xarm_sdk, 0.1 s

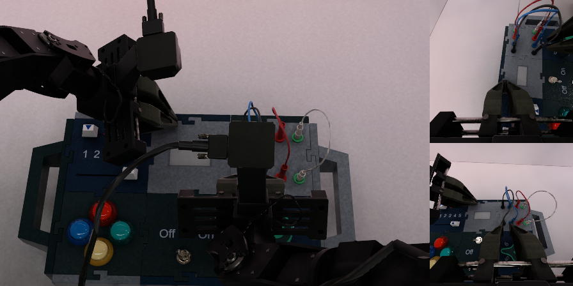R 232 -27 122, 72 2 -69, 7 -100 4, 13. L 313 82 94, 14 -58 -80, -98 -22 -2, 0. Camera -31 -11 757, 44 4 -90, 10 -100 0
right.set_servo_cartesian([231.5, -26.8, 121.6, 176.5, -46.0, 6.8])
right.set_gripper_position(161)
left.set_servo_cartesian([312.7, 81.9, 94.2, -178.8, -36.4, -78.2])
left.set_gripper_position(0)

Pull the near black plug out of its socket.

right.set_servo_cartesian([230.5, -21.0, 123.5, 177.2, -46.3, 6.6])
right.set_gripper_position(146)
left.set_servo_cartesian([305.9, 86.4, 84.3, -180.3, -35.1, -77.2])
